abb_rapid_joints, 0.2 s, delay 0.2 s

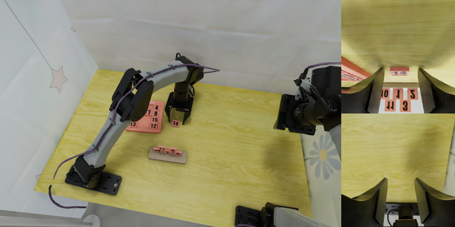R joints 5 73 77 -66 1 4, 264 -285 211, 46 3 -89, 2 -100 -2, 45. L joints -32 143 121 -81 8 -32, 315 65 11, -26 0 -96, 1 -100 0, 54. Camera -86 -3 781, 48 11 -87, 23 -97 0
T_ROB_R: MoveAbsJ [5.3,73.0,76.7,-66.1,0.7,4.3], vmax, fine, tool0;
T_ROB_R: g_MoveTo 44.7;
T_ROB_L: MoveAbsJ [-32.0,143.0,120.8,-80.8,8.0,-31.6], vmax, fine, tool0;
T_ROB_L: g_MoveTo 54.0;

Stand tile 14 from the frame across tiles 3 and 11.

T_ROB_R: g_MoveTo 46.0;
T_ROB_L: MoveAbsJ [-32.0,143.0,120.6,-81.2,8.0,-31.6], vmax, fine, tool0;
T_ROB_L: g_MoveTo 50.6;
